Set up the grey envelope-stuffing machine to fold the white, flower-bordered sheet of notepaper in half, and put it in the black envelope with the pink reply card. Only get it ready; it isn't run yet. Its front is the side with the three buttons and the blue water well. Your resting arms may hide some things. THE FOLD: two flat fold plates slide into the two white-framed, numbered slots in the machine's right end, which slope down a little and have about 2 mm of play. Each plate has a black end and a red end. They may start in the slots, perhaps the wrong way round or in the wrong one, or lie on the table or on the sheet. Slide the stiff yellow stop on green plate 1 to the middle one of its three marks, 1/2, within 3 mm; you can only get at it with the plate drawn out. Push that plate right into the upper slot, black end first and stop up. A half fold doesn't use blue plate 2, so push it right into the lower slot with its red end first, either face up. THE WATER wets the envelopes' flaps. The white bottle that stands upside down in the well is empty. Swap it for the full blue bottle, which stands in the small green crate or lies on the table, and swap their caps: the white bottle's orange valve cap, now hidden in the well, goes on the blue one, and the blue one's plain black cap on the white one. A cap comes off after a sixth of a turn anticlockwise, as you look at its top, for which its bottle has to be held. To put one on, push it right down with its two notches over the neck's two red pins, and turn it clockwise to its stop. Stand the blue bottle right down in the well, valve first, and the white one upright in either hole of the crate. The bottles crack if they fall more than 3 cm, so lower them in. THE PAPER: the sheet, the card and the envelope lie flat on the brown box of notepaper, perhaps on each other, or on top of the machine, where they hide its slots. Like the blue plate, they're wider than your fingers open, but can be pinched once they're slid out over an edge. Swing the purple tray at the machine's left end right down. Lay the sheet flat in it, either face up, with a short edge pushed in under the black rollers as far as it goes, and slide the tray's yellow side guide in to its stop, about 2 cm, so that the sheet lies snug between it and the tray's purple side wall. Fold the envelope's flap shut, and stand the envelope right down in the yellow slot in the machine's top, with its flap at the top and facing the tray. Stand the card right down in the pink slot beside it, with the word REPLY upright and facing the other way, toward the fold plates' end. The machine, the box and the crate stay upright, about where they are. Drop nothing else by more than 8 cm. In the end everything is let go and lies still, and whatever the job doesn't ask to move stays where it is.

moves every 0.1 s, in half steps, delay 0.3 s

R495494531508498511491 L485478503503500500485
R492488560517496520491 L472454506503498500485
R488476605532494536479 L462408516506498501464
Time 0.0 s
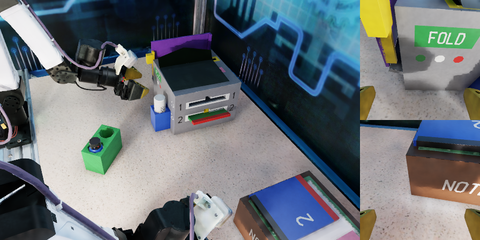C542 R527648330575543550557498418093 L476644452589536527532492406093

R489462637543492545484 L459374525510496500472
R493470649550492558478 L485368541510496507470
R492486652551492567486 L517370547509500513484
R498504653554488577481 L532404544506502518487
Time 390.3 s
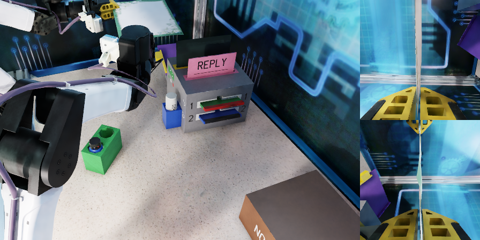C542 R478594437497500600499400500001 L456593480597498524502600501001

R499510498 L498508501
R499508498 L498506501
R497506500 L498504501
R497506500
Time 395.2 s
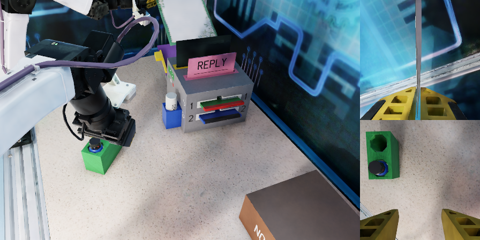C542 R468617362511594533595500468043 L486597518596499530488591539002

R500504503
R500504503
R500504503
hold
R500504503
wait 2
L502520499
L502540499
L502560499
L499576496
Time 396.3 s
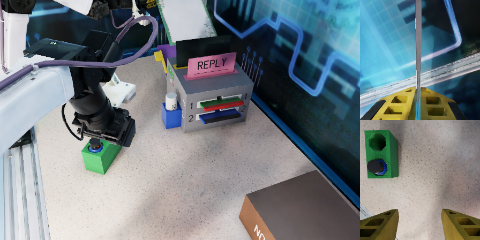C542 R468617362511594532595500468043 L486597518596499530489591540002

L497586492
L497584492
L497558492
L494548492
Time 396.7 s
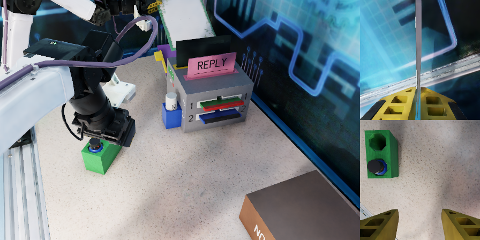C542 R468617362511594532595500469043 L487606518596499529489591540002

L494542492
L494544492
L494550492
L494548492
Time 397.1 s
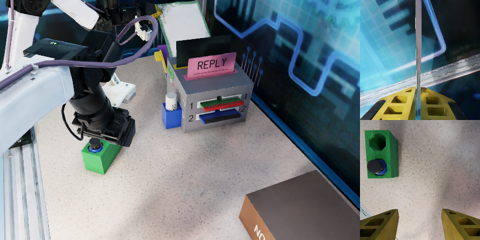C542 R468617362511594532595500469043 L488612518596498529489591540002

L494542492
L494540492
L493540490
L493542490495500504499
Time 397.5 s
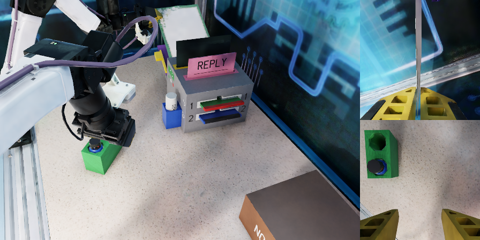C542 R468617362511594532595499469043 L488616518596498529490591541002

L493542490495500504499
L494536492495500504499
L493530490495500504499
L493526490495500504499
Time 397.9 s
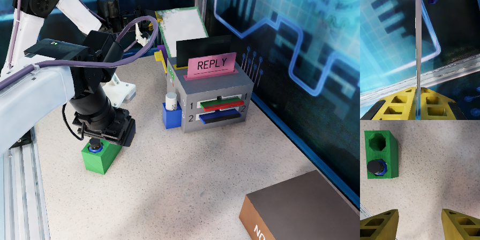C542 R468617362511594532595499469043 L488619518596497529490591541002

L493526490495500504499
L493526490494500505499
L494522492495500504499
L498510497
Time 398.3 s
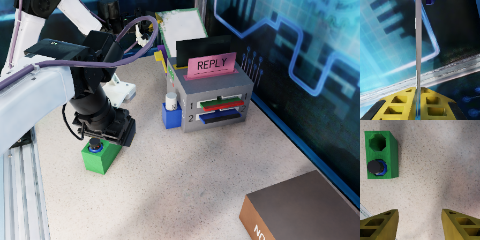C542 R468617362511594532595499469043 L487620518596498529490591541002

L499504498
hold
hold
L503506490
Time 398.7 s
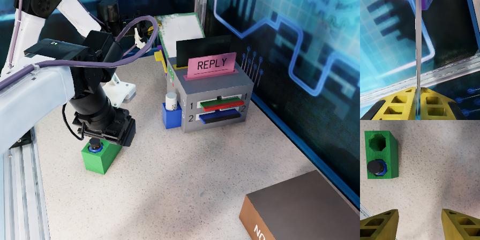C542 R468617362511594532595499469043 L487623517596500529489591539002

L505512484499498498499
L508516477
L508516477
L506512481
L505512484499496498499
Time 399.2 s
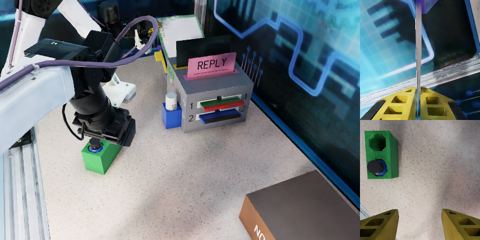C542 R468617362511594532595499469043 L488625514596500528488592539002

L505512484
L505514484
L505512486498496497499
L505512489
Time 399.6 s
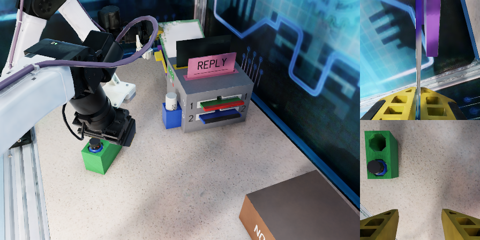C542 R468617362511594532595499469043 L489627510596500528489592539002

L503510490
L501510492
L501512492
L504512492
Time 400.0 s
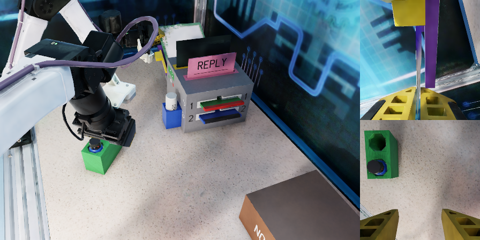C542 R468617362511594532595499469043 L490628507596499528489592538002

L502510496
L502512496
L502512496
L503512498494500502499
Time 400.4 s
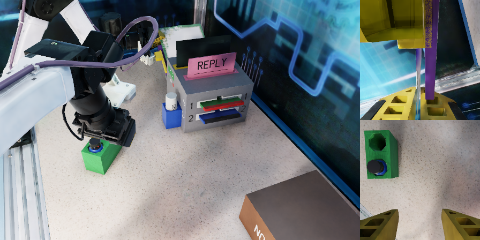C542 R468617362511594532595499469043 L490629505596498529490592539002

L503512498494500502499
L503514498494500502499
L503512498494500502499
L503512498
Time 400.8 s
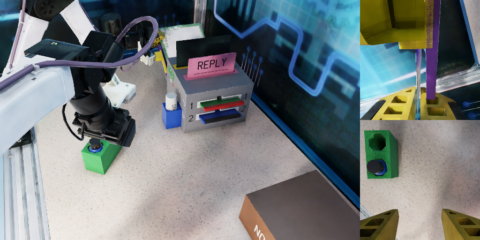C542 R468617362511594532595499469043 L490628505595498530490591539002

L504508495
L504508495
L504506495
L504506495
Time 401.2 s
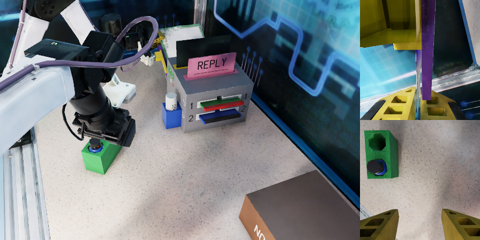C542 R468617362511594532595499469043 L490629506595498531490592538002

L504506495
L504506495
L502506496
L502506496
L502504496
L502504496
L500504497
L500506497
L500506497
L500504497
L500504497
L500504497
L502504496
L502502496
L500502497
L500502497501502502525
L502502496501502502525
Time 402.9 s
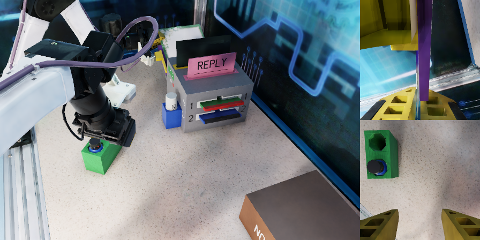C542 R468617362511594532595499469043 L490630506595499531489592537002

L500498500502500499517
L490482520505494496500
L485476526508492494500
L485476526508492494500
L463476514506494495500
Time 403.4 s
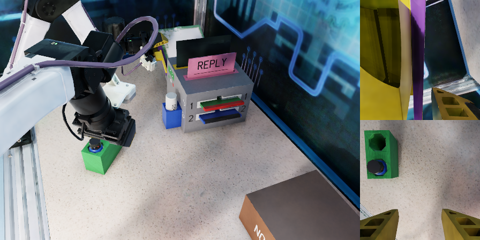C542 R468617362511594532595499469043 L493633501596503527488593534025

L446478497506496495500
L430478482505498494500
L422472475506500495500
L445472483506500495500
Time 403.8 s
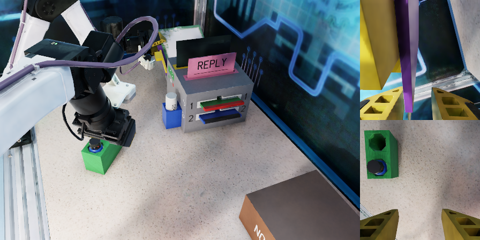C542 R468617362511594532595499469043 L489634503595503530487593534025

L470472492506500495500
L489464485483494490500
L495458474459488485500
L490460463425476483493
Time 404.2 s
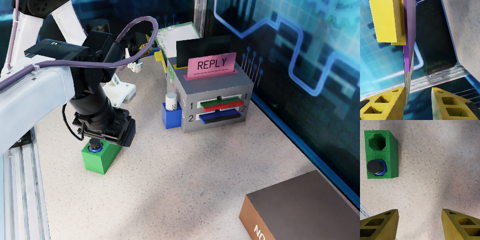C542 R468617362511594532595499469043 L479636501595504531485593532025

L489460461400466482493
L486470461381460480491
L480488465371454483495
L474508467362452487493
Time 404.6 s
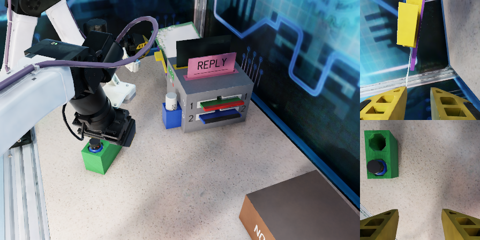C542 R468617362511594532595499469043 L477633496593510535487599506019

L471522464359452490495
L470524460357452491495
L474514457359452490500
L480500455362452487500
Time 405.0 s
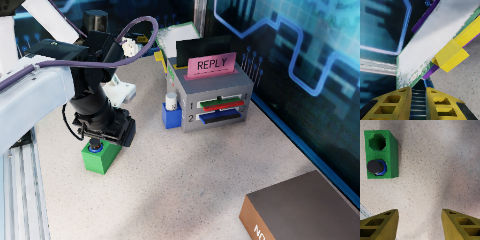C542 R468617362511594532595499469043 L476631489587527540498585447011

L483490453365452485500
L503500463392462488493
L523508471419474490493
L541512485450484492500
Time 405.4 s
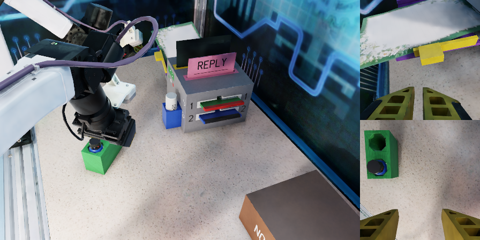C542 R468617362511594532595499469043 L472635484579550534517535408007

L555520494470492492500
L542512494484496495500
L530490498492498493500
L525464504499500488500
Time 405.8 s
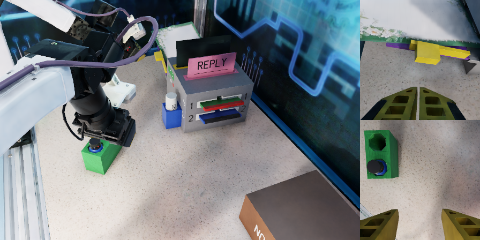C542 R468617362511594532595499469043 L475640482577559526529504404000

L524460505502500489500
L522462503502500489500
L520466503503500490500
L517470500503502490500
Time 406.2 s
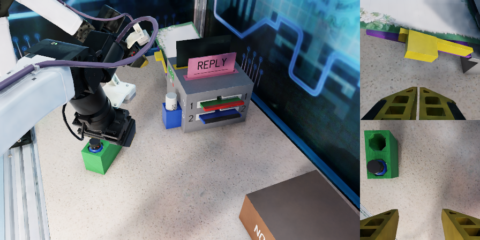C542 R468617362511594532595499469043 L476643481576561524530501405000

L513478498502502493500
L509484498
L506486501
L504488502
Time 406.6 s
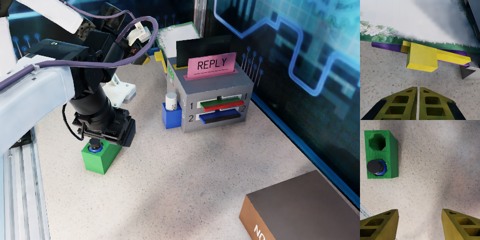C542 R468617362511594532595499469043 L478640482577559524530500405000

L504490502
L501490502
L501492502
L501494502
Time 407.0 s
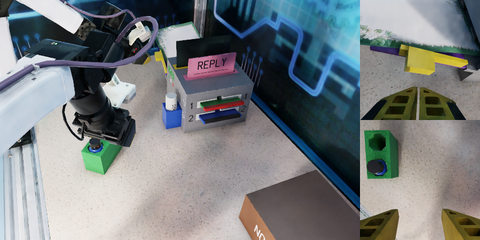C542 R468617362511594532595499469043 L479640482578558524530500405000

L500494500
L500494500
L500496500
L500496500
L500496500
hold
L500496500
L500496500
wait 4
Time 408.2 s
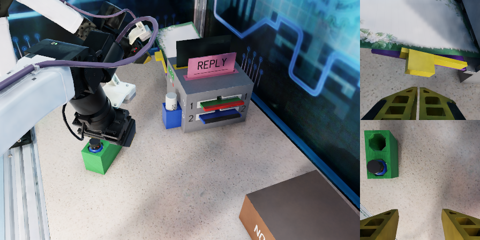C542 R468617362511594532595499469043 L479639482578557524530500405000

hold
L512502506
L524502509
L521504509
L518522507
L512542506494498509500
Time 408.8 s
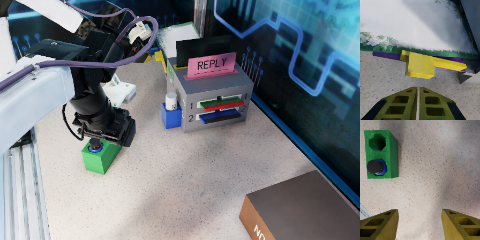C542 R468617362511594532595499469043 L480636482580555525529501404000

L513548508493496510500
L514546509493496510500
L513546511493496510500
L512546513493494510500
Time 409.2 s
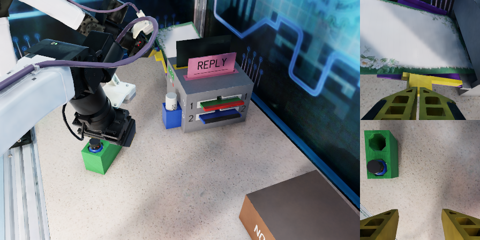C542 R468617362511594532595499469043 L484633483581553525528502404000

L507550510493494510500
L507552510492494513500
L507552510492494513500
L505550511494494512500
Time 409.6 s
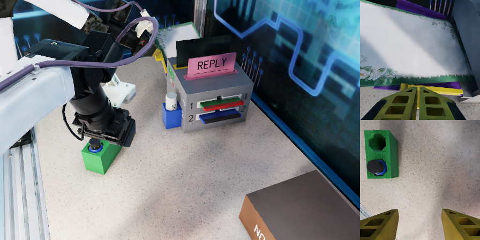C542 R468617362511594532595499469043 L487632483582552524527501404000

L499554508492494513500
L493558508492494513500
L493556508492494513500
L493556508492494513500
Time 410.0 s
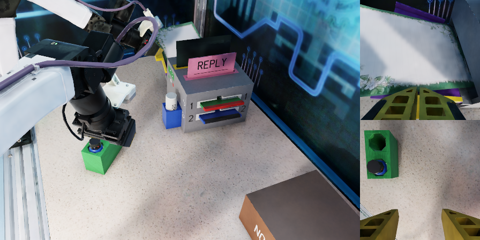C542 R468617362511594532595499469043 L489631484582551524527501404000

L493554508492494513500
L492548506494494512500
L488546504494494512500
L484546502492494513500
L481546501493494515500
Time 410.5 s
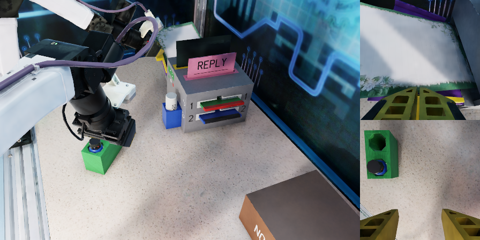C542 R468617362511594532595499469043 L490633484582551524527501404000

L480544500493496515500
L482544496491496514500
L484542495491498514500
L482542496491498514500
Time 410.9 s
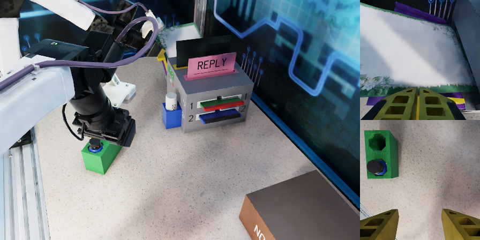C542 R468617362511594532595499469043 L491633485583551525528502404000

L481542494492498513500
L481540494492498513500
L481542494492498513500
L481542494491498514500
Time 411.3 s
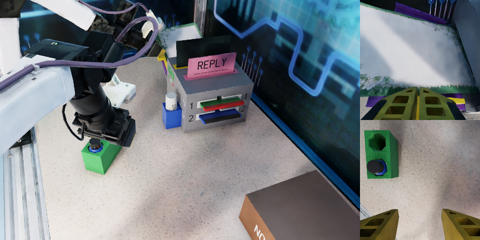C542 R468617362511594532595499469043 L491633485583550525528502404000

L500500500500500500500
hold
hold
hold
hold
L500500500
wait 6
L485498493
L472496488
L458494484
L443492477
L437490474
L439488475
L445484489524508502514
L451476501550514503507
L459448515586526502508
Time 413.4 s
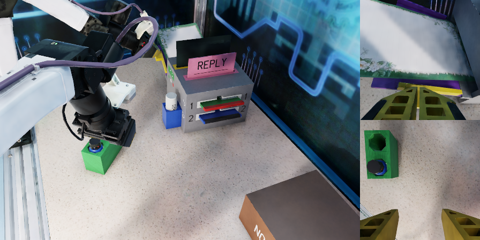C542 R468617362511594532595499469043 L485633482582552526529501404000

L468412528614536496500
L477386539633542489510
L483374545642544488507
L495372548647546487509
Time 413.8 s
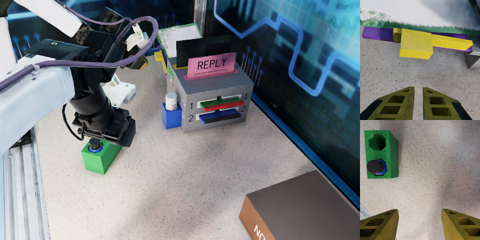C542 R468617362511594532595499469043 L473644482574560530521522405010

L507370550651546486506
L522374553652546488510
L531394549651548493507
L535404541651550496509
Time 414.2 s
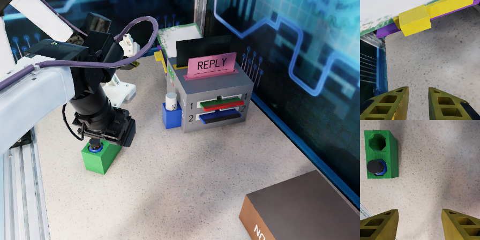C542 R468617362511594532595499469043 L467641489578545543501569427021

L539398536652552495506
L540384530647550491508
L543370525639550487505
L535366507610540481500
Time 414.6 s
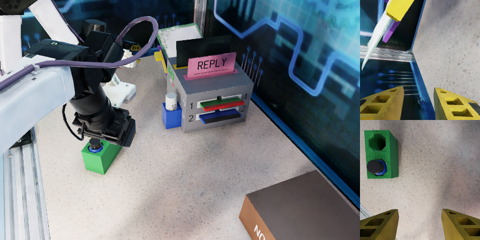C542 R468617362511594532595499469043 L469646499584529546482595473033

L526378491580530481500
L530392483556524481500
L538404487543520481500
L547410493536518481500
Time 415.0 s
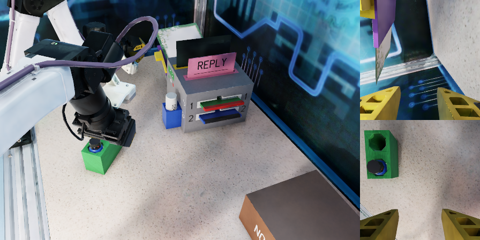C542 R468617362511594532595499469043 L472641505590513541479596517037

L548420495533516484500
L550426491528516484500
L548430492527514485500
L546436496522512486500
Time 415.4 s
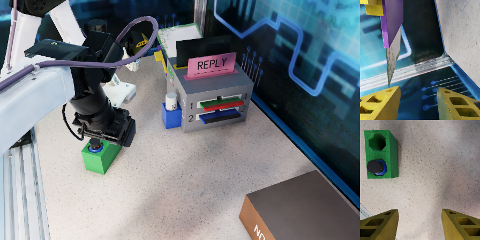C542 R468617362511594532595499469043 L476638507591508540481595524037

L546440499521510487500
L547444500519508489500
L546444501520508490500
L533446498518506491500
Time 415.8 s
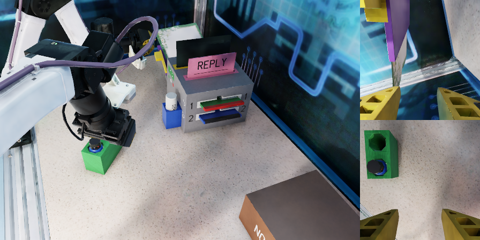C542 R468617362511594532595499469043 L482636508593505537484595528037

L521446495517506490500
L513446491517506490500
L510444490519508489500
L512444489519508489500
